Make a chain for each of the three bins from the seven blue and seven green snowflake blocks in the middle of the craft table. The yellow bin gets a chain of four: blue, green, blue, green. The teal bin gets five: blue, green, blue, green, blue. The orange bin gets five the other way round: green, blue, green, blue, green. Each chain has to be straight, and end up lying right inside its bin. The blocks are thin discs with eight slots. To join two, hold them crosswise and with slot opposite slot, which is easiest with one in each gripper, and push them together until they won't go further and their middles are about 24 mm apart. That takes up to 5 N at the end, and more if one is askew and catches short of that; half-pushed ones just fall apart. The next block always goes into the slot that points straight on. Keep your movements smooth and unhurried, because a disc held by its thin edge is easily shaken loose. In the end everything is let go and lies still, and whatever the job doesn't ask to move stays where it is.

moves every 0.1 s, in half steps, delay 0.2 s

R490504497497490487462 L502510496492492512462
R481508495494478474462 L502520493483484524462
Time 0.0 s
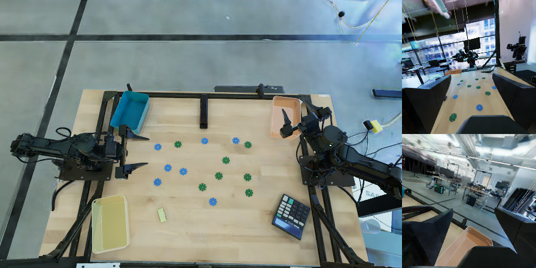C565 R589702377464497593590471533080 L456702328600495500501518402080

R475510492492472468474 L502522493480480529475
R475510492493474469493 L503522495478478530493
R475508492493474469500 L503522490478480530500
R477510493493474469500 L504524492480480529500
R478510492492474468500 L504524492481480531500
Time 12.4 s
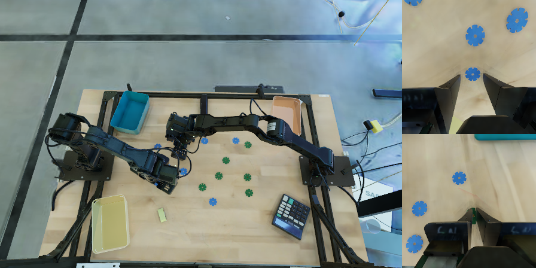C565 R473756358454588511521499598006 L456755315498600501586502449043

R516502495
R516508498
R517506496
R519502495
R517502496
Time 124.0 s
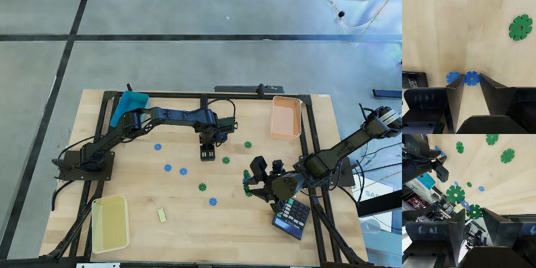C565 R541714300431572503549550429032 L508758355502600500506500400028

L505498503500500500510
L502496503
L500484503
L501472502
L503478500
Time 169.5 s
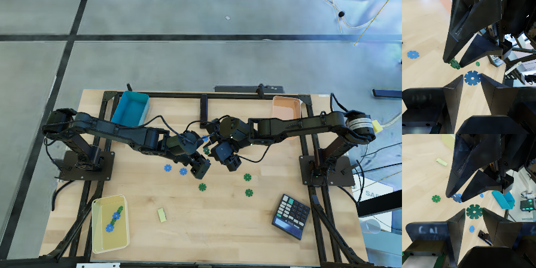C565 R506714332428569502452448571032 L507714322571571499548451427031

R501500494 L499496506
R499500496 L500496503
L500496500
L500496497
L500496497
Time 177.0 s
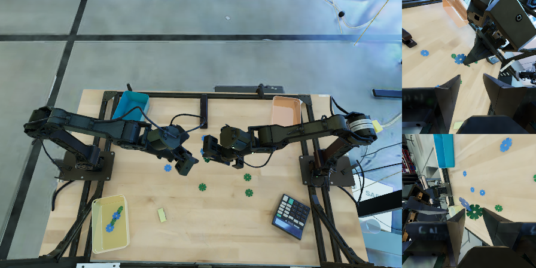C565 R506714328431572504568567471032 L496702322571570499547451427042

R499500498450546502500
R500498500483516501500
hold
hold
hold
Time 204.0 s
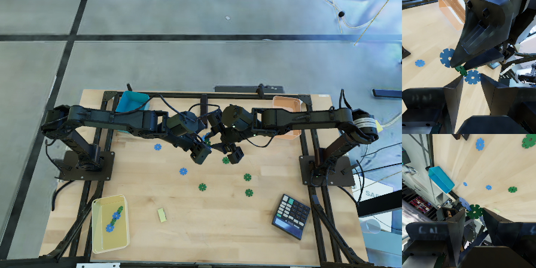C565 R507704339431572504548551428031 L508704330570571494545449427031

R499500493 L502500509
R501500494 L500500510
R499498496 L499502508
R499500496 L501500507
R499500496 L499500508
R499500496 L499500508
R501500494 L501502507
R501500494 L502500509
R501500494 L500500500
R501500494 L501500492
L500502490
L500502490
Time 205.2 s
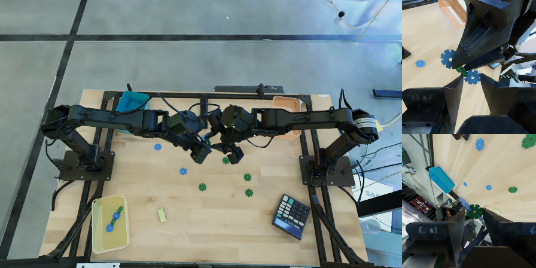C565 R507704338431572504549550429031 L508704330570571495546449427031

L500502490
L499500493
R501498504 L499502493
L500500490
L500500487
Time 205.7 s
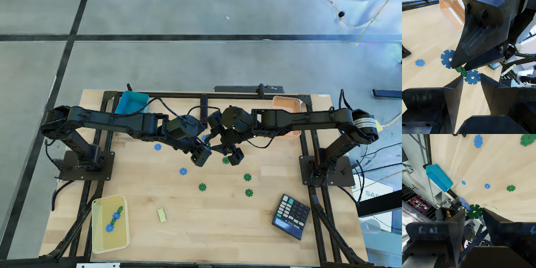C565 R507705337431572502550550429031 L508704329571571497547450427031

L498500488
L498502491
L499502493
R500502503 L499502493
R500502503 L499502496
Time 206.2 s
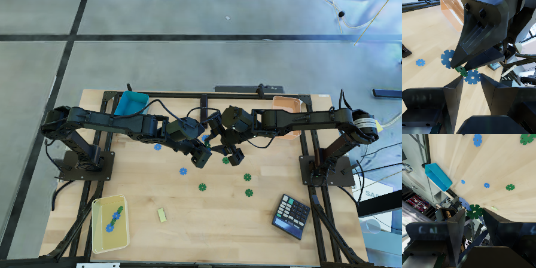C565 R507704336430572501550549429032 L508704328571571499548451427031

L501500494
R499500506 L499500496
L499500496
L499502496
L499502496
L499500496
L499502496
L499502496
L501500494
L501500494
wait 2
L499500496
L500502490
L500502487
L500502484
L500502484
L500506487
L501508492
R499500493 L500508503
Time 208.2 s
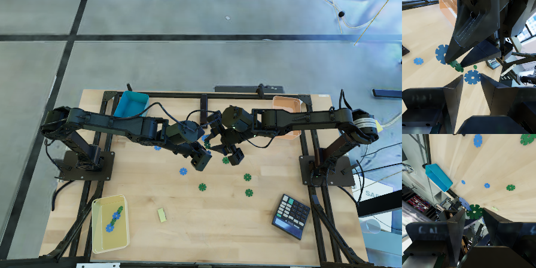C565 R507704338431572504548550428032 L508704323571571496546450427031

R501500494 L500504503
hold
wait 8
L501498504
L501498507
L501498507
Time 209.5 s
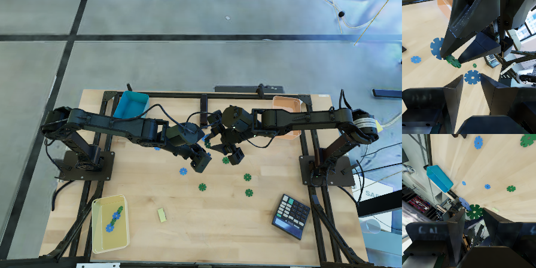C565 R507705337431572502549550428032 L508705325571571497547450427031

L500498510
L500498510
L502498509
L501498507
L499500506
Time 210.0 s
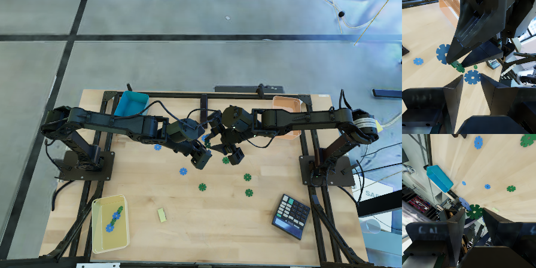C565 R507705337431572502549550428032 L508705327571571497547450428031

L501502507
L501500507
L499500506
L499500506
L499500506
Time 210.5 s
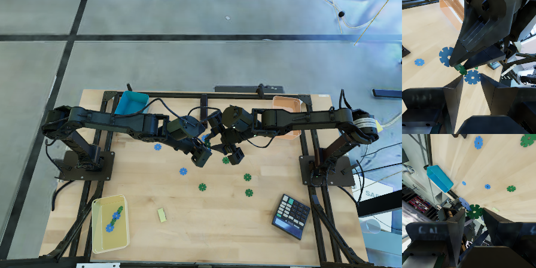C565 R507705337431572502549550428032 L508705329570571497547450427031

L501500507
L500498510
L499498508
L500500510
L500500513
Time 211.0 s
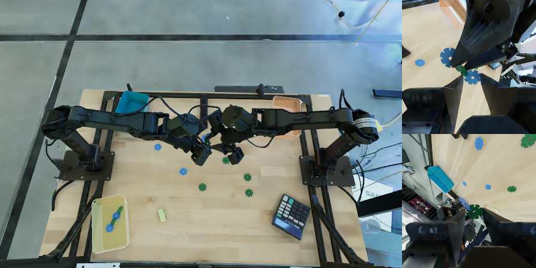C565 R507705338431572503548550428032 L508705330570571495546449427031

L502500512
L502500512
L500500516
R499500496 L500498513
R498498494 L500498510
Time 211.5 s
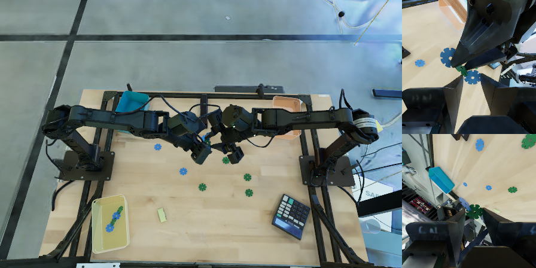C565 R508705339431572505548551428032 L508705330570571494546449427031

R499500493 L500500510
R499500493 L500498510
R499502493 L500500510
R499502493 L500498510
R501502494 L500498510
R499500493 L500498510
R499500493 L501498507
R499500493 L501498507
R499500493 L501500502
R499500493 L499498493
R499500493 L500500490
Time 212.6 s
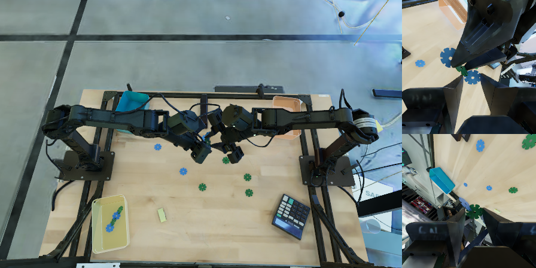C565 R508704339431572505548551428032 L508705331570571494545449427031

R499500496 L501500489
L501500492
L501502494
L501500494
L501502492
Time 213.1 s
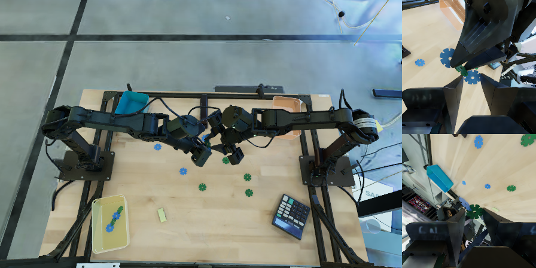C565 R507704337430572502549550428032 L508705329570571496547450427031

L500502490
L498500488
L499502493
hold
hold
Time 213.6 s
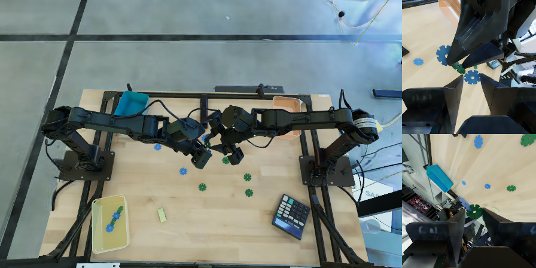C565 R507704337431572502549550428032 L508705327570571497547450427031

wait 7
L500498503
L501496504
L501496507
L501496507
L499500508
L499498506
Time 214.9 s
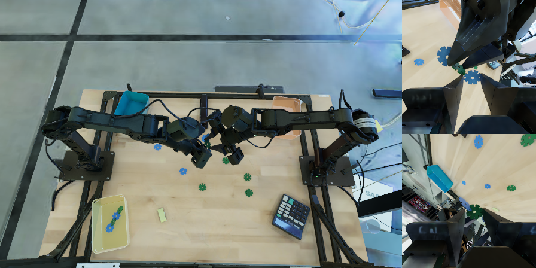C565 R507704337431572502549550428032 L508704328570571497547450427031

L499500506
L501500507
L499498508
L499500511
L500500510
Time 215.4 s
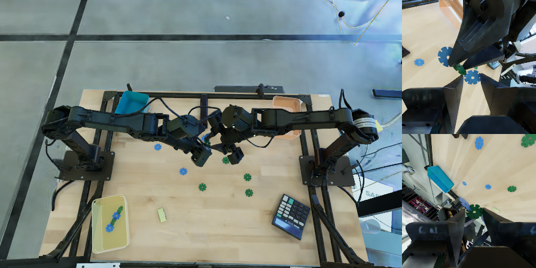C565 R507704338431572503549550428032 L508704329570571495546449427031

L500498513
L500498513
R499500496 L500498513
R501500494 L500498513
R501500494 L501498517
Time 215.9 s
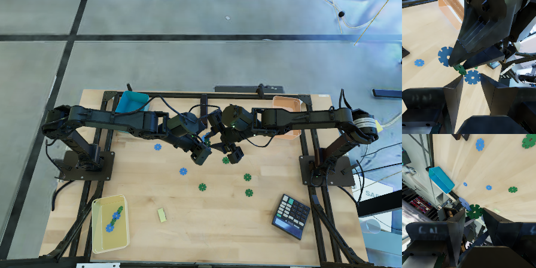C565 R507704339431572504548551428032 L508704330570571494546449427031

R501500494 L501498517
R501502494 L500498513
R499500493 L500500510
R499500493 L502500509
R499500493 L502498509
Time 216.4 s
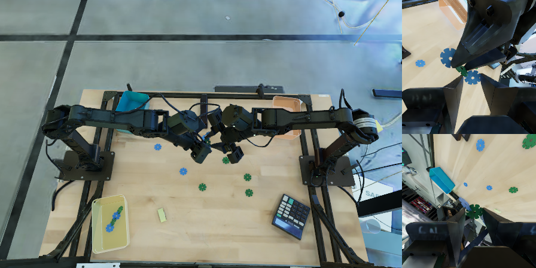C565 R507704339430572505548551428032 L508704331570571494545449427031

R499500493 L499498508
R501500494 L499496508
R501500494 L502500509
R501502494 L502500509
R499500493 L499498508
R499500493 L500500500
R499500493 L501500492
R499500496 L500498490
L501498492
L501498492
L499500493
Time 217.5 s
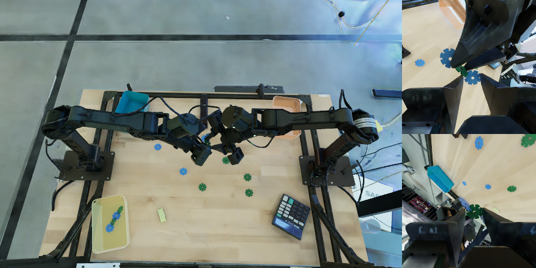C565 R507704337430572502549550428032 L508704329570571496546450427031

L501500494
L501500492
L501500489
L500500490
L499498493
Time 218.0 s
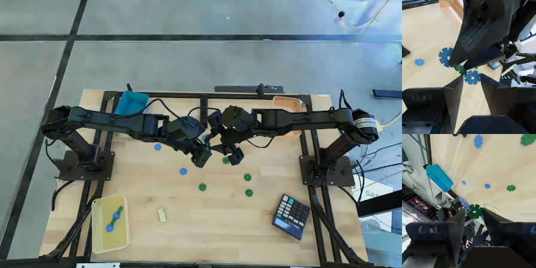C565 R507704337430572502549550429032 L508704327570571497547450427031

hold
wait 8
L498498501
L497498505
L498496507
L499500508
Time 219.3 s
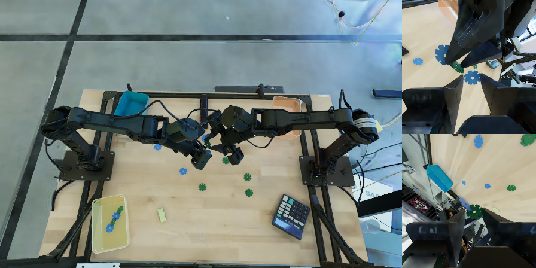C565 R507704337430572502549550429032 L508704327570571497547450427031

L499500506
L499500506
L499500506
L501500504
L501502507
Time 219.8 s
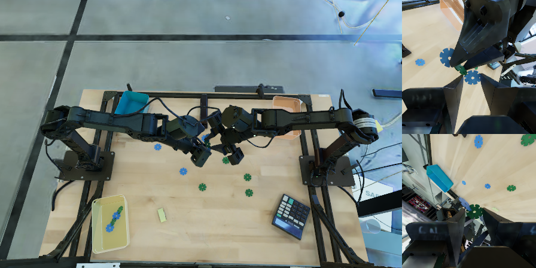C565 R507704337430572502549550428032 L508704329570571497547450427031

L501500507
L500500510
L499500508
L500500510
L500500510
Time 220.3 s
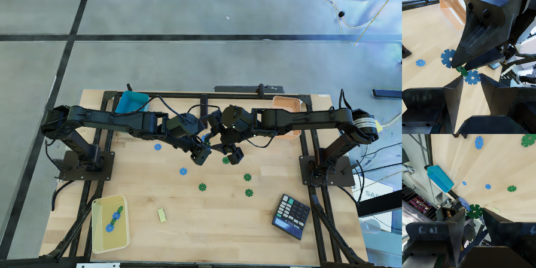C565 R507704338430572503549550428032 L508704330570571496547449427031

L499500508
L500500510
L503500513
L500500510
L501498507
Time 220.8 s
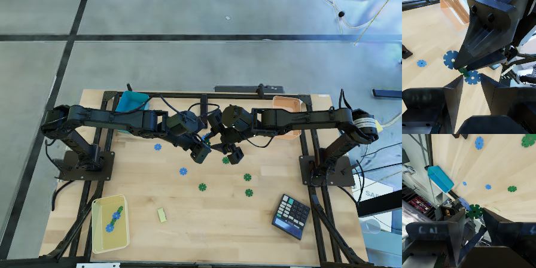C565 R507704338431572503548550428032 L508704331570571495546449427031

L501498507
L501498507
L501498507
L502498506
L502498506
L502498506
L499498506
R501500504501498502514 L499498506
R500500510501498502511 L501500504
R503496507500498500506 L502500506
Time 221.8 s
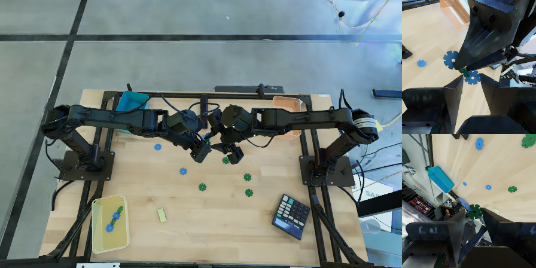C565 R507705338430572503548550428035 L508704332570571495546449427031

R509490505
R532468502
R554448500
R572430501
R580424500
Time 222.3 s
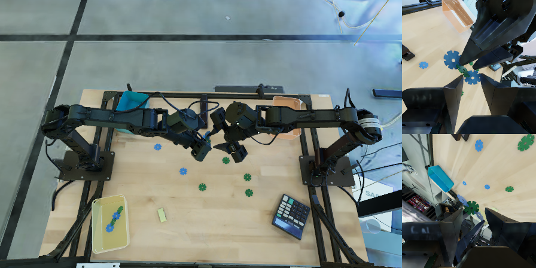C565 R513699338430572502550550429042 L508704333571571497547450428031

R550452501
R517482502
hold
hold
hold
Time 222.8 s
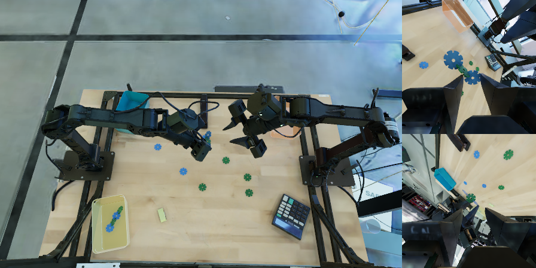C565 R523689338430572502549550429042 L508704333571571497547450427031

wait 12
R500500500530472499500 L498500501534532498500
R500502500560444498500 L500500500567562498500
R500502500577430497500 L500500500583578498500
R500500500577430497500 L500498500580578498500
R500500500574430497500 L502500499580576498500
R498500501574430497500 L502500499582576496500
R500500500574428497500 L500500500582576496500
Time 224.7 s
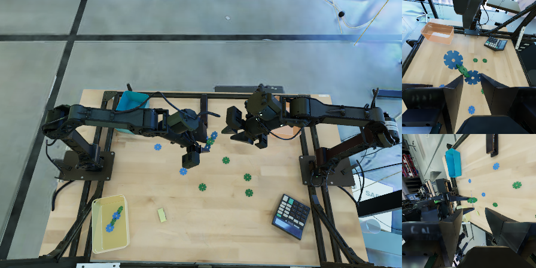C565 R522688338430571504571570503042 L508704333570572497488507401031

R500498500576428498500 L500500500583576498500
R500500500577430497500 L500498500583578498500
R500502500576430496500 L500498500582578496500
R500500500574430497500 L500500497582576496500
R501500502574430497500 L502500499582576496500
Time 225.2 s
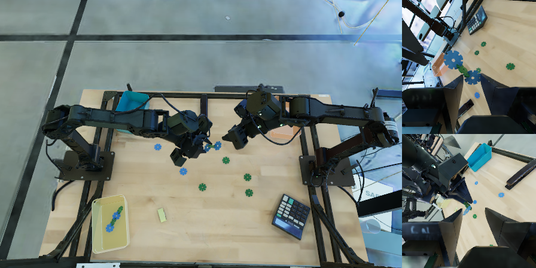C565 R522688337429570504544540581042 L508704332569572499435562456031

R502502499576430496500 L500500500583576498500
R500500500577428497500 L498498501581576499500
R500500500576428498500 L499498498581576499500
R501500502576430498500 L500496500582578496500
R500500500544458498500 L500498500549546497500
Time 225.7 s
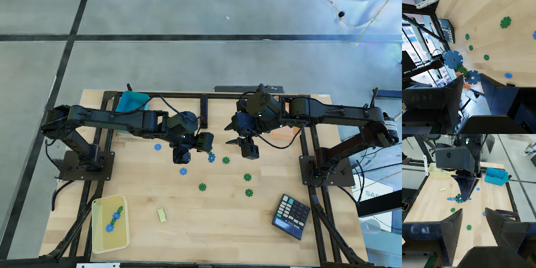C565 R522688337428569503483478596042 L508704332570572500438561550031

R500498500514486499500 L500498500516516498500
hold
hold
hold
hold
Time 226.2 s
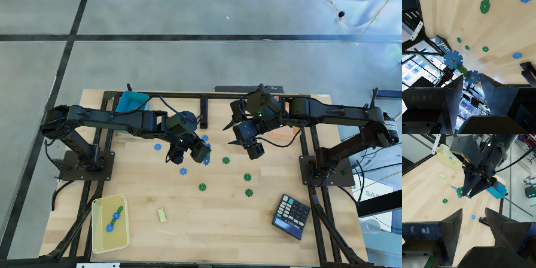C565 R522688336428569502466461586042 L507704333571571500452548573031

R501548489500498487500
R513660459498490453500
R557778427501480415500
R552696450501486438500
R593688453504484435500
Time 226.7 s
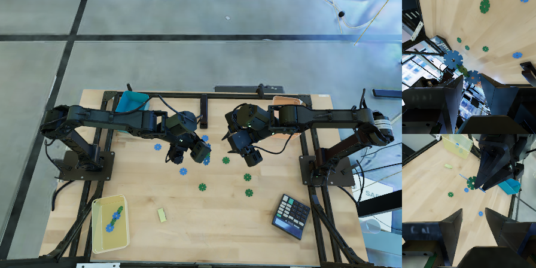C565 R526717328451587497450475583042 L507704333571571500452548573031

R630694455508482427500
R637670460509482431500
R561564487506492472500
R512512498502498496500
hold
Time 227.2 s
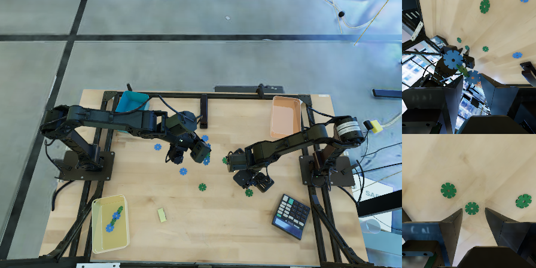C565 R550754319498600499433500575042 L507704332571571500452548573031

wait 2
R500502500
R501506502
R501508502
R500508500
R500508500
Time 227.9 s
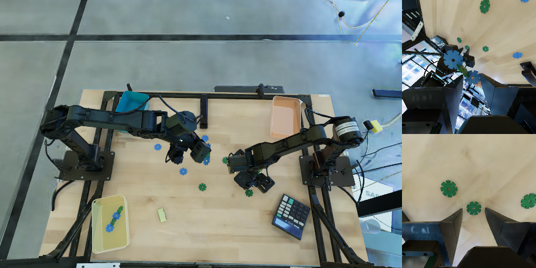C565 R550755319498600499433499575042 L507704332571571500452548573031

R501506502
R500506500
R502508499
R500508500
R501506502
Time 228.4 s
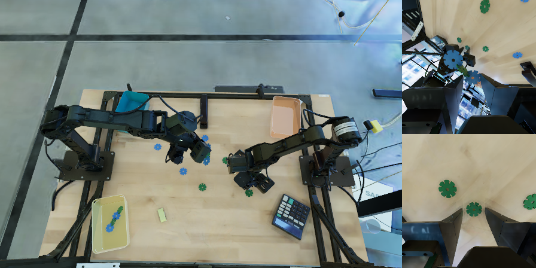C565 R550756319498600499434499575042 L507704332571571500452548573031

R501506502
R503508500
R502508499
R500506500
hold
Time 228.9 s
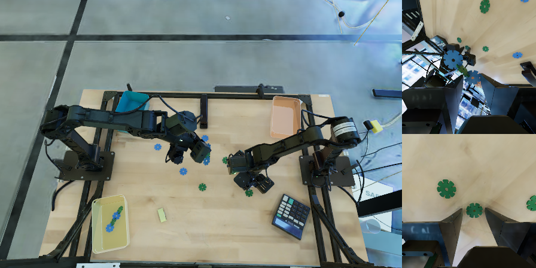C565 R550758320498600499434499575042 L507704332571571500452548573031

hold
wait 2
R500502500500500497493
R500502500500500497493
R502500499499500498491
R503500500500500500494
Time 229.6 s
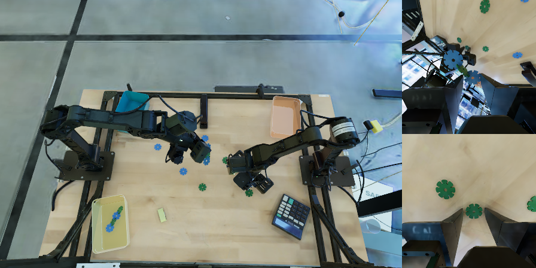C565 R550758320498600500434499575037 L507704332571571500452548573031

hold
hold
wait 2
R502502499499500498494
R502502499499500498494
R500500500500500500494
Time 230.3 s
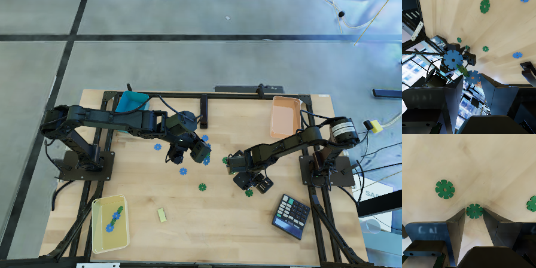C565 R550758320498600500434499575032 L507704332571571500452548573031

R500500500500500500505
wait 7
R500494500
R500486500
R489476509501500514500
R478468517502500532500
R462448533503498539500
R451430544503498539500
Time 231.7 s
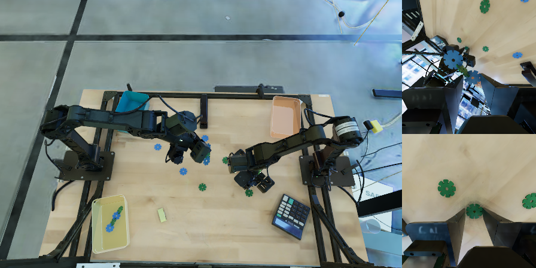C565 R549754321489599500434493575032 L507704332571571500452548573031

R440418550503498539500
R438416550503500539500
R435414547503500539500
R432414547500498538500
R431412542500498538500
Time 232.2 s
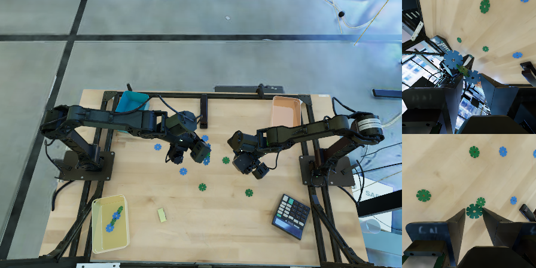C565 R535736333458591502440470574032 L507704332571571500452548573031

R430412541503498539500
R425412532503498539500
R424412527503498539500
R431422519502500524500
R440434512501500507500
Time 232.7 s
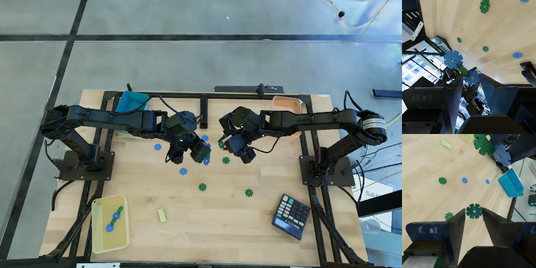C565 R516715342430572502452451572032 L507704332571571500452548573031

R457450507
R470466501
R486482496
R495492494
R499498493
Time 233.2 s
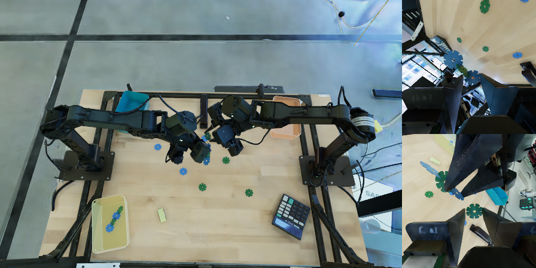C565 R506704343428569502453449572032 L507704332571571500452548573031

R500498497
R500498497
R499496493
R501496494
R500496497
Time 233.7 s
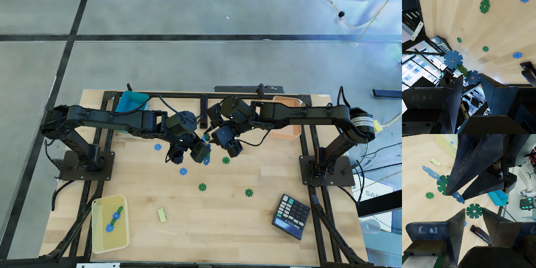C565 R506705342428570502453449572032 L507704332571571500452548573031

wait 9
R499498498
R501498494
R502496493
R502498493
R501500494
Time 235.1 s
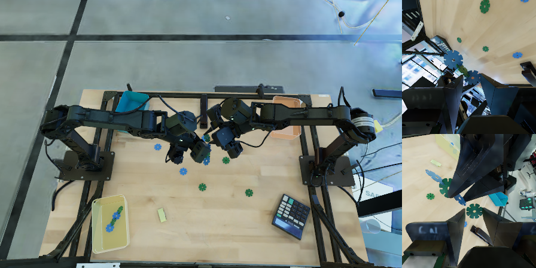C565 R506704341428569502453449572032 L507704332571571500452548573031

R499502493
R501500492
R499502493
R501500494
R501500494
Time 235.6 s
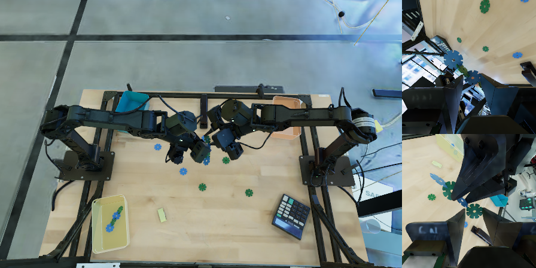C565 R506703340428569502453449572032 L507704332571571500452548573031

R499502493
R500500490
R501500492
R501500492
R501500494
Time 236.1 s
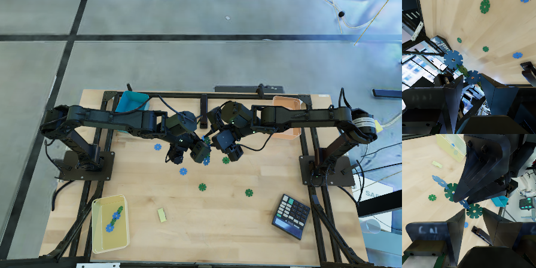C565 R506704338428570503453449572032 L507704332571571499452549573031

R499500493
R500500490
R500500490
R498500488
R500500487
